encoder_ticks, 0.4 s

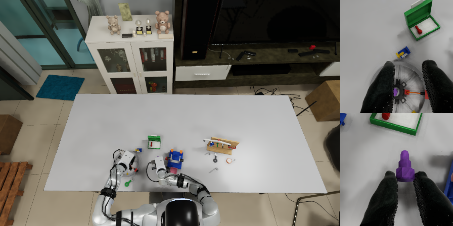R joints -43 4 69 20 80 15 -69, 305 105 42, 74 18 -64, 24 -97 0, 18. L joints -30 108 -42 -19 -80 26 -12, 301 256 195, 73 -24 -64, -48 -85 -22, 28. Camera 28 42 1169, 49 -1 -87, -1 -100 0
1564,2095,2828,2275,2959,2223,1269,18,1712,3282,1573,1829,1142,2341,1913,28

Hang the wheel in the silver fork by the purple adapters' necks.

1562,2096,2827,2275,2962,2224,1268,0,1706,3264,1581,1908,1407,2354,1645,29
